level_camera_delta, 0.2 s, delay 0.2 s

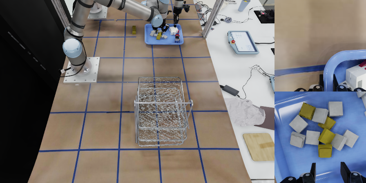R 179 904 1078, 1 100 8, 96 1 -27, 44. L 343 967 1249, -1 96 -26, -2 -26 -96, 16. Camera 988, -1 87 49, 100 1 0

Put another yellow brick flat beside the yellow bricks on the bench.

R498499501500500500501 L500500500500500500484
